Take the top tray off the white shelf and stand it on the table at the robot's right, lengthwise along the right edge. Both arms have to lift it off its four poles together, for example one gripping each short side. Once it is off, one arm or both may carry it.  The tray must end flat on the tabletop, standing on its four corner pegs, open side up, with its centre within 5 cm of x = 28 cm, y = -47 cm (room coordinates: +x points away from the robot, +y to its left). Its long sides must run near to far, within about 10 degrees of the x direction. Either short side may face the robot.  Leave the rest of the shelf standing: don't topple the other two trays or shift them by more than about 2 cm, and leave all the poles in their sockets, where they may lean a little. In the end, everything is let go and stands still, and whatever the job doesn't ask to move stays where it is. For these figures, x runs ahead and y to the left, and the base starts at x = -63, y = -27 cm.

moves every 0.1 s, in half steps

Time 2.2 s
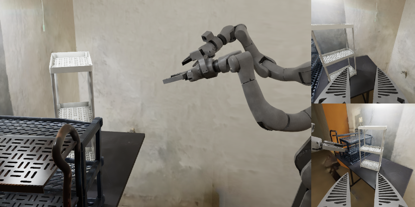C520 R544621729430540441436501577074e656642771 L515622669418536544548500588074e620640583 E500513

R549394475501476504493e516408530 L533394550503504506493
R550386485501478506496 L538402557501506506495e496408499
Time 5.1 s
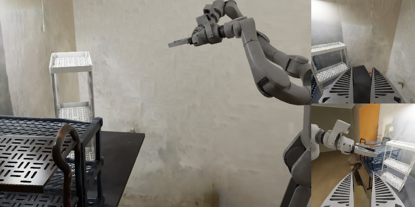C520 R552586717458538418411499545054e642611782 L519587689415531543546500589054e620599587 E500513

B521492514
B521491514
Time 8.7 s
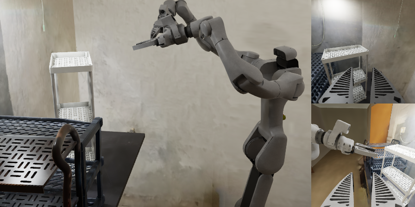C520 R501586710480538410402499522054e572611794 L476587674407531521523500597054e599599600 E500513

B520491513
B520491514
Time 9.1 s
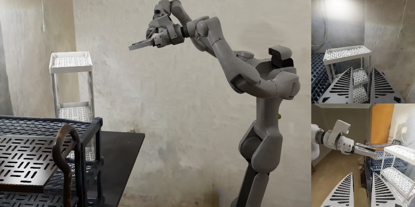C520 R496586708482538409402499519054e565611795 L472587672407531519520500598054e596599601 E500513

B520491513
B520491513
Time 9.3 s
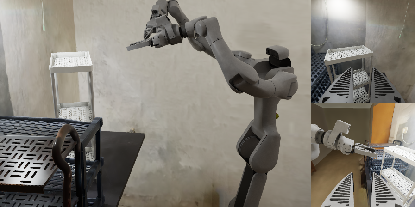C520 R493586707483538409402499518054e560611795 L469587671406531517518500598054e595599602 E500513

B520490513
B520490514
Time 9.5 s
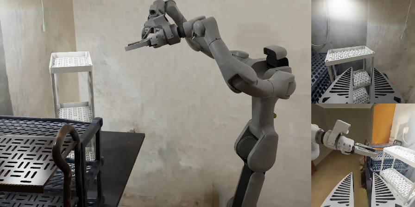C520 R490586706485538409401499516054e556611795 L467587669406531516517500599054e593599603 E500513

B520490514
B521491514
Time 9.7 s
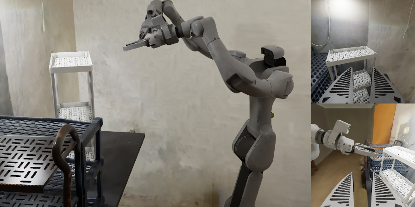C520 R487586706486538409401499515054e552611795 L465587668406531515516500599054e592599603 E500513

B521491514
B521491513
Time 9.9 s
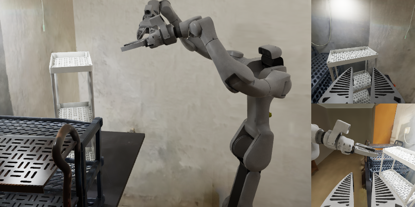C520 R485586705487538408401499513054e548611795 L462587667406531514514500599054e591599604 E500513

B520491513
B520491513
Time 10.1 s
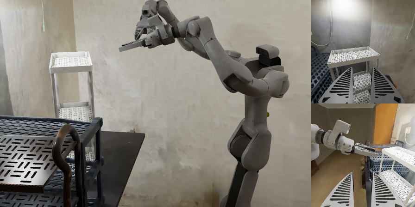C520 R482586704488538408401499512054e544611795 L460587666406531512513500599054e589599604 E500513

B520491514
B520492514
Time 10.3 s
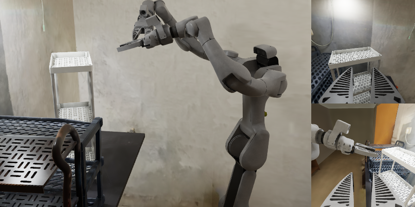C520 R479586703490538408401499511054e540611795 L458587665405531511512500599054e588599605 E500513

B520492514
B521492514
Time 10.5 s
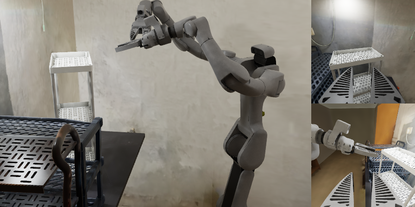C520 R477586702491538408400499509054e536611795 L456587663405531510510500599054e587599606 E500513

B521492513
B521492513
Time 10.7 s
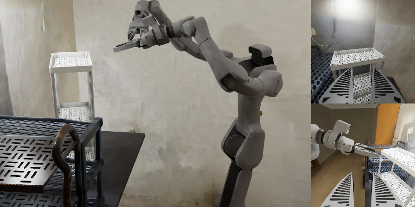C520 R475586701492538408400499508054e533611795 L454587662405531509509500600054e586599606 E500513

B521493513
B521493514
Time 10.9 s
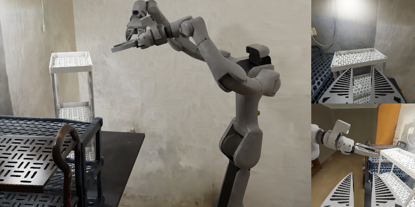C520 R471586700493538408400499507054e529611795 L452587661405531507508500600054e584599607 E500513

B521493514
B521493514
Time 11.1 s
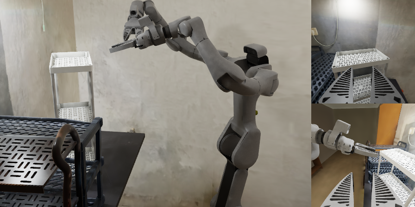C520 R469586699495538408400499505054e525611794 L450587659405531506506500600054e583599607 E500513

B521493513
B521493513
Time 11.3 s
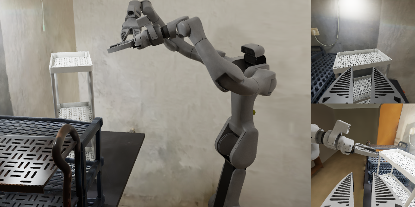C520 R466586698496538408400499504054e521611794 L447587658405531504505500600054e582599607 E500513

B521493513
B521493514
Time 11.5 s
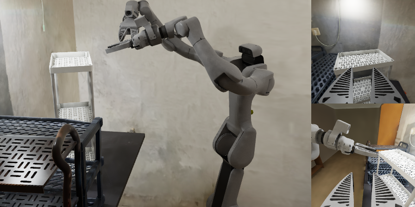C520 R464586697497538408400499503054e517611793 L445587657405531503503500600054e580599608 E500513

B521493514
B521493514
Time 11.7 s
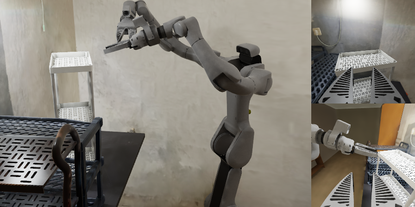C520 R462586696498538407400499501054e514611793 L444587655405531502502500600054e579599608 E500513

B521493513
B521493513
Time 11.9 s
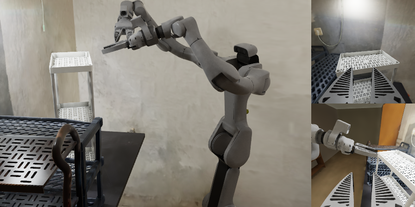C520 R458586694500538407400499500054e509611792 L441587654405531500501500600054e577599609 E500513

B521493513
B521493513
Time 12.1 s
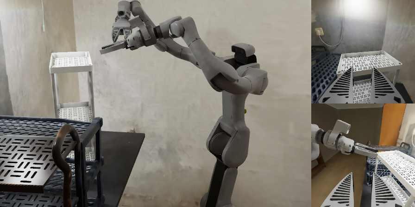C520 R456586693501538407400499499054e506611792 L440587652405531500500500600054e576599609 E500513

B521493514
B521493514
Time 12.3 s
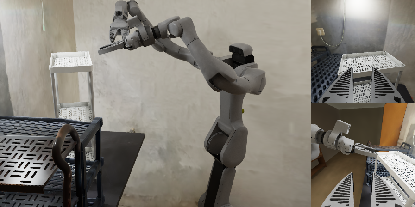C520 R453586691502538408400499497054e501611791 L438587650405531498498500600054e575599609 E500513

B521493514
B522493514
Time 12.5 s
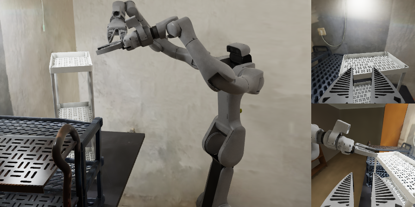C520 R451586690504538408400499496054e497611790 L436587649405531497496500600054e573599609 E500513

B522493513
B522493513
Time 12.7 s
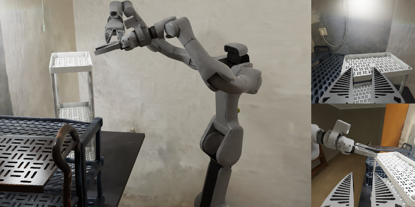C520 R449586689505538408400499495054e494611790 L434587647405531496495500600054e572599610 E500513

B521492513
B521492513
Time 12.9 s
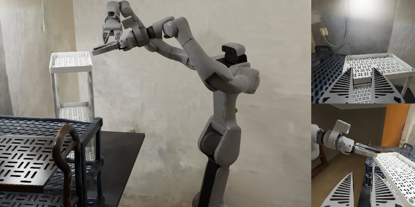C520 R446586687506538408400499493054e490611789 L432587645405531494494500600054e570599610 E500513

B521492514
B521493514
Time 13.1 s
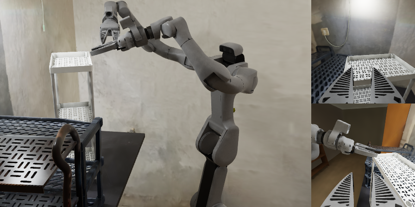C520 R444586686507538408400499492054e487611788 L430587644405531493493500600054e569599610 E500513

B521493514
B521493513
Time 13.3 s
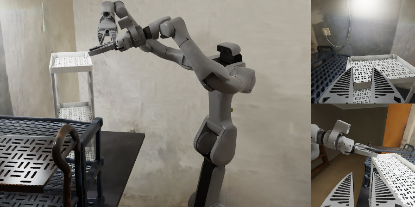C520 R441586684509538408401499490054e482611787 L428587642405531491491500600054e568599611 E500513

B521493513
B521493513
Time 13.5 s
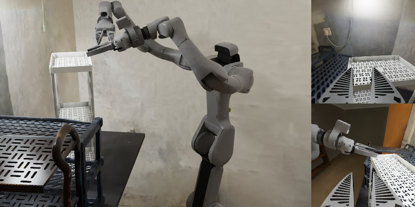C520 R439586683510538408401499489054e478611786 L426587640405531490490500599054e566599611 E500513

B521493514
B521493514
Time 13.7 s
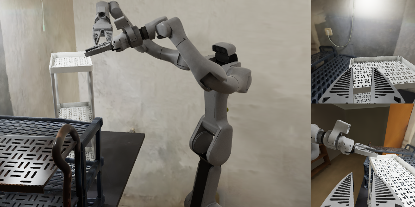C520 R436586681511538408401499487054e474611785 L424587639406531489488500599054e565599611 E500513

B521492514
B521492513
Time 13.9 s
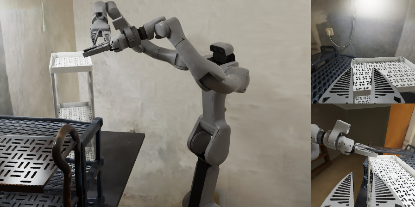C520 R434586680512538408401499486054e471611784 L423587637406531488487500599054e564599611 E500513

B521492513
B522492513
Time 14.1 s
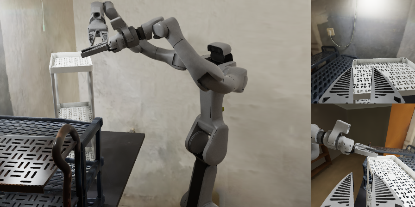C520 R432586678514538409401499485054e467611783 L421587635406531486486500599054e562599611 E500513

B522493514
B522493514
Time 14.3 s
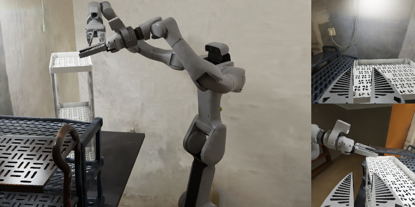C520 R430586677515538409401499484054e464611782 L419587634406531485485500599054e561599611 E500513

B521493514
B521493514
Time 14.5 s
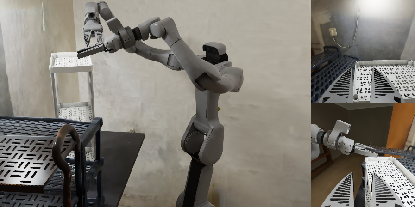C520 R427586674516538409402499482054e459611780 L417587631406531483483500598054e559599611 E500513

B521492513
B521492513
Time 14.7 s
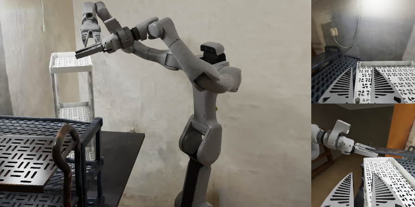C520 R425586672518538409402499481054e455611779 L416587630407531482481500598054e558599612 E500513

B521492513
B521492513
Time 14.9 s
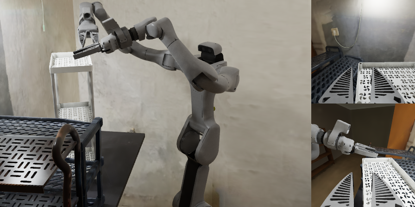C520 R422586671519538409402499479054e452611777 L414587628407531481480500598054e556599612 E500513

B516494510
B512496506
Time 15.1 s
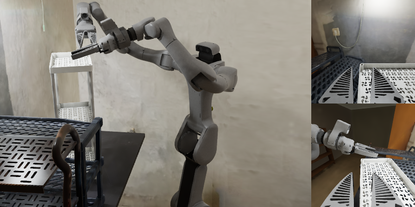C520 R420586669520538410402499478054e449611776 L412587626407531480479500598054e555599612 E500513

B507498503
hold
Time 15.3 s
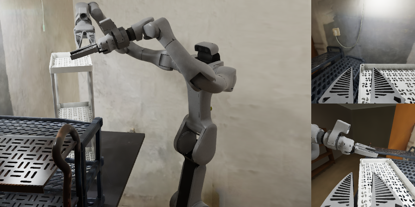C520 R419586669520538410402499478054e447611776 L412587626407531480479500598054e554599612 E500513

hold
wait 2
R509510491 L499512494
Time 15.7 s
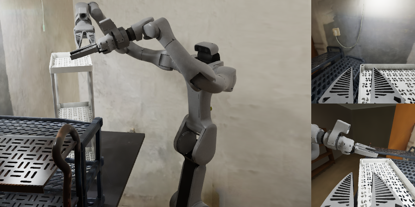C520 R420586669520538410403499478054e447611776 L412587626407531480479500598054e554600611 E500513

R517522483 L497524490
R520538475498498499500 L493532485
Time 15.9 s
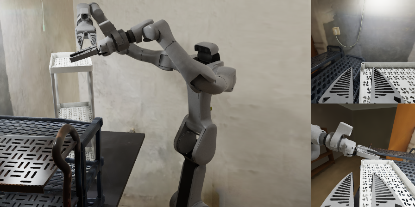C520 R422587666521537409403497477054e447613777 L411590625407531480479501598054e555601611 E500513

R516546477 L491532486499498502500e520496492
R510542483e502514521 L491526491e525484496
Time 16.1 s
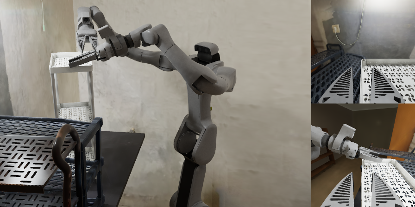C520 R423590665521536409403498477054e447616777 L410595624407532479479501598054e556602610 E500513

R508534486504500498494e504504522 L497504490499498502494
R501514491500502503494 L494502495500500503494
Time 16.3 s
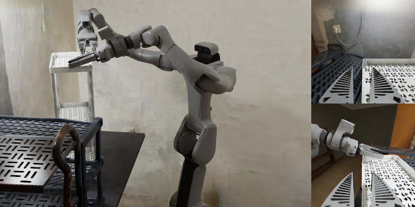C520 R424595663521538410403500477049e447616780 L410595623407531478478501597050e557600610 E500513

R504508491 L491510499
R504514491 L492514497e512486501
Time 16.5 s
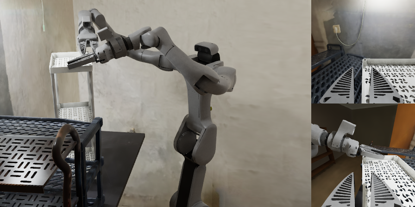C520 R424596662521538410403499477048e447617780 L408598623407531479478501598048e558601609 E500513

R503512492 L497508498e515476503
R502510494 L500488497
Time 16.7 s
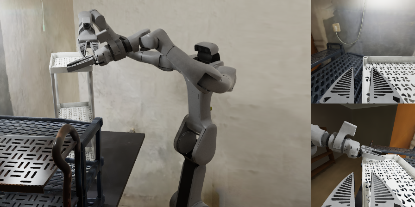C520 R425597661521538410403499477048e447617780 L408598622407531479478501597048e559599610 E500513

R500510493 L497492500
R500512493 L494504501
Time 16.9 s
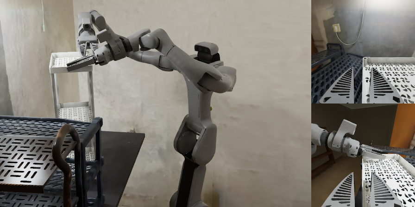C520 R425598661521538410403499477048e447618781 L408598622407530479478501597048e559598610 E500513

R503512492 L493506500e506484505
R502508494 L494508501e508480506
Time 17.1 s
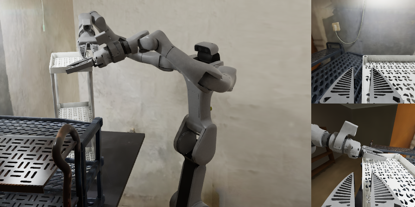C520 R425599660521538410403499477048e447619781 L407601622407531478478501597048e560598610 E500513

R501504496 L502486501
L502488501
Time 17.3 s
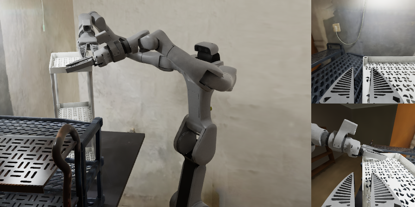C520 R425599660521538410403499477048e447619781 L407600622407530478478501597048e560596610 E500513

L500496503
hold
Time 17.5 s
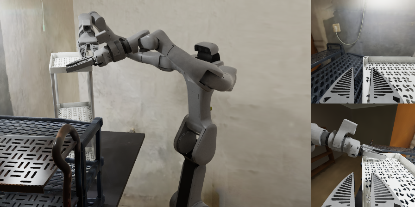C520 R425599660521538410403499477048e447619781 L407599622407530478478501597048e560596610 E500513

hold
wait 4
R500500500500500500460 L500500500500500500460
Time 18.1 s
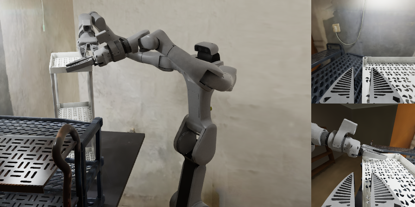C520 R425599660521537410403499477038e447619781 L407599622407530479478501598039e560596610 E500513

R500500500500500500460 L500500500500500500460
R500500500500500500471 L500500500500500500471
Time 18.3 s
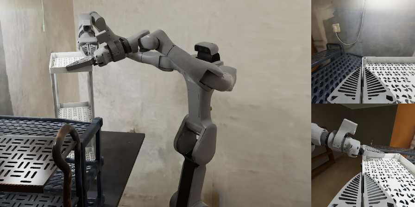C520 R425599660521537410403499477003e447619781 L407599622407530479478501598004e561596610 E500513

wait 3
R500496500 L500494500
R500490500 L500490500
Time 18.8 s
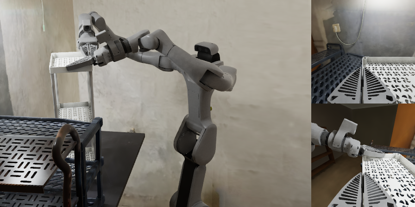C520 R425599660521537410403499477003e447619780 L407599622407530478478501597004e560596610 E500513

R499482502 L500482500
R500478503 L500480503e503472512
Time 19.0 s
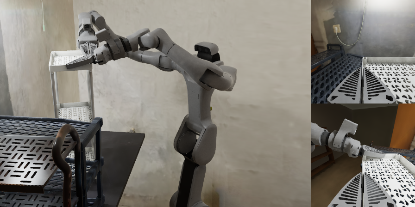C520 R425597660521537409403498477003e447618780 L407597622407530478477501597004e561595611 E500513

R500474503 L500474503e505466514
R499474504 L500462503
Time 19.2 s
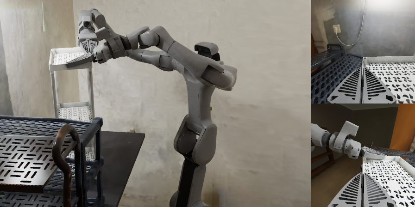C520 R425593660521536409403497476003e447616778 L407595622407530478478501597004e561592612 E500513

R499470504 L500456503
R498466503 L500458503
